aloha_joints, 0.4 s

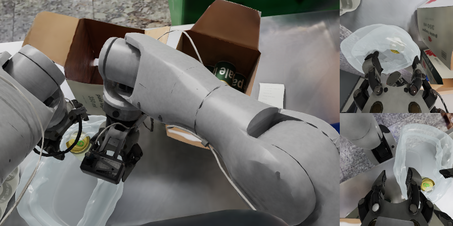R joints 38 -109 -61 -56 -67 -57 -84, 324 111 215, -61 30 -73, 44 90 0, 55. L joints 112 94 -95 -98 -132 37 -38, 419 194 214, 0 1 -100, 74 -67 -1, 85. Camera 180 7 912, 35 -4 -94, -12 -99 0
[1.955, 1.643, -1.651, -1.703, -2.297, 0.640, -0.660, 0.70, 0.671, -1.905, -1.057, -0.976, -1.169, -0.999, -1.462, 0.45]

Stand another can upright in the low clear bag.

[1.955, 1.642, -1.651, -1.703, -2.297, 0.640, -0.660, 0.71, 0.710, -1.890, -1.083, -0.971, -1.241, -0.984, -1.513, 0.57]
